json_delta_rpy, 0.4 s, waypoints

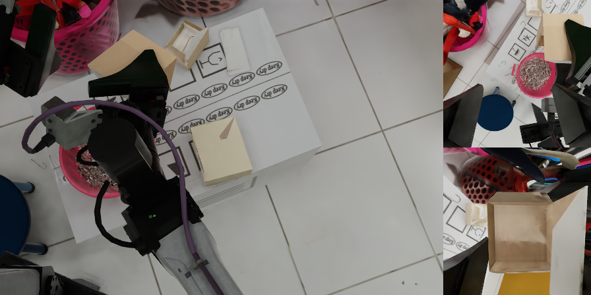R 358 181 217, 74 59 -33, 45 -6 89, 73. L 305 291 354, 65 -12 -75, -17 -98 1, 86. Camera 148 -29 966, 20 8 -98, 38 -92 0

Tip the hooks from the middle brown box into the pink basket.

{"right": {"position": {"x": 4.4, "y": -56.3, "z": -23.3}, "rotation": {"roll": 1.3, "pitch": 21.8, "yaw": -10.6}, "grip": 0.79}, "left": {"position": {"x": 0.0, "y": -0.2, "z": 0.2}, "rotation": {"roll": 0.1, "pitch": -0.1, "yaw": 0.0}, "grip": 1.00}}
